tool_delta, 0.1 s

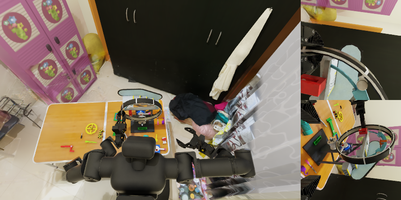R 240 1195 439, -74 27 62, 64 0 76, 105. L -207 1187 608, -1 -2 100, 99 -14 1, 15. Camera 1521, 2 85 52, 100 -2 0

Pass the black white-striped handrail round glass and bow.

R500500500500500500499 L499499508500500501485
